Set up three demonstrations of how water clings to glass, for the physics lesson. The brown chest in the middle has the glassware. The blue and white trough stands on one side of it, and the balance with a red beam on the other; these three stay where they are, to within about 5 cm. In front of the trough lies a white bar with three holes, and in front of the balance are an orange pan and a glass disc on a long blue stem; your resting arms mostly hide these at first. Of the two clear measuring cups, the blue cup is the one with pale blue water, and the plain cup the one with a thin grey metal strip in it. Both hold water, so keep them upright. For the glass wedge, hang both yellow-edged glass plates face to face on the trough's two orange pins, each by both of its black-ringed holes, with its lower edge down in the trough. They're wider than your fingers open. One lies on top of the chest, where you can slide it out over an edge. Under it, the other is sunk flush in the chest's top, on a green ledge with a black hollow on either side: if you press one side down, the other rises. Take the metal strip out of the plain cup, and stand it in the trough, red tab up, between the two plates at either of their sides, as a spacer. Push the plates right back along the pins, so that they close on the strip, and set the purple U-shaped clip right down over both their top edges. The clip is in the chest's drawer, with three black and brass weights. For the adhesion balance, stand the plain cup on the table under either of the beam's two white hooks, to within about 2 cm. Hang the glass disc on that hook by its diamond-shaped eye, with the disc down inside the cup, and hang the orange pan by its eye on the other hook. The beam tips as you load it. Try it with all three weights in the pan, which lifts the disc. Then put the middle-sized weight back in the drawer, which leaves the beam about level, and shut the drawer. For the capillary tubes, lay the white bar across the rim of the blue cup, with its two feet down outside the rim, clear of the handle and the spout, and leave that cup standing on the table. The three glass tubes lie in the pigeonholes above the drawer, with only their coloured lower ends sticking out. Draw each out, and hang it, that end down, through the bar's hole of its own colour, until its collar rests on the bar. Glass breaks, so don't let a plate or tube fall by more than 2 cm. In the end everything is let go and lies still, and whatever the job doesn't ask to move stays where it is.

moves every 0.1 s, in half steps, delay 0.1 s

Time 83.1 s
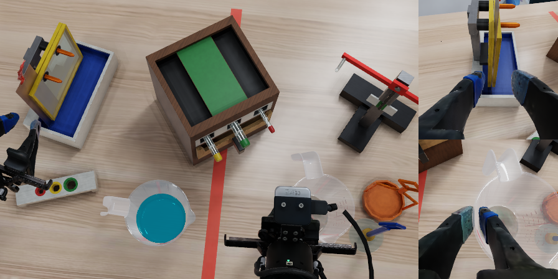C574 R531685282513564575599488493004e539643190 L436678306533539586593504463028e408620226

R510492545502488498497e528508541 L503512479488514514500
R505502552500476498497e539506549 L507518479482520519500
R509496565503468494497 L506518481479524523500
R500496563504464497497 L506514485481524523500
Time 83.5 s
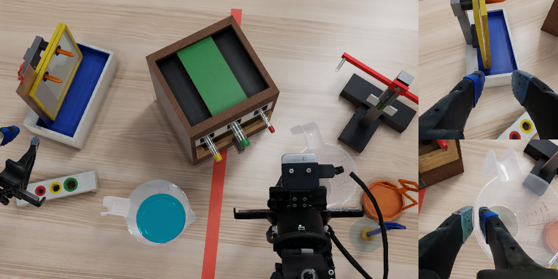C574 R531685293500564577599488510004e545645201 L437682301538555574585510449028e406615227

R502498558502462498497 L508516481481524523500
R506500558501464496497 L506516481481524521500
R507502556501470496497 L506516481481524521500
R509504551502472498497 L504516483483524522500
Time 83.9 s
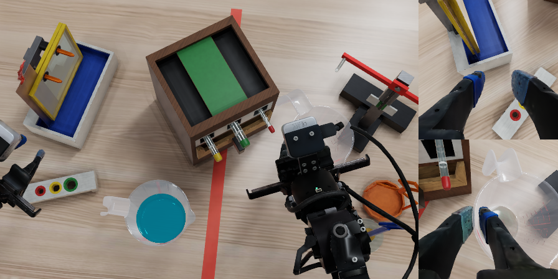C574 R531685303484564575594488531004e550644211 L438685298540569561575514435028e405613228

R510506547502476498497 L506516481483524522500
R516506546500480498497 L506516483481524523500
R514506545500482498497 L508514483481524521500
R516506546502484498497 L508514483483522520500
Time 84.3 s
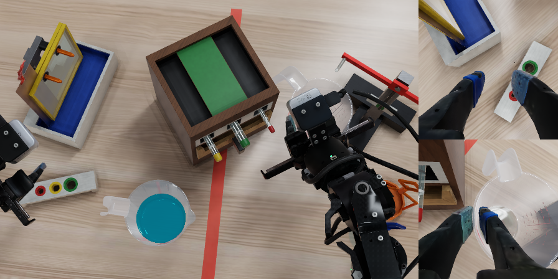C574 R533686312472563572588488545004e552642221 L438689294537582544560515421028e406613231

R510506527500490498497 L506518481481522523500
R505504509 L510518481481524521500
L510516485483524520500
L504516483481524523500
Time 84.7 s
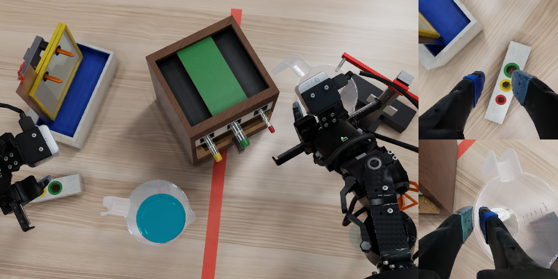C574 R535687315470564571587488548004e553640226 L439692290528592526543512411028e408616234

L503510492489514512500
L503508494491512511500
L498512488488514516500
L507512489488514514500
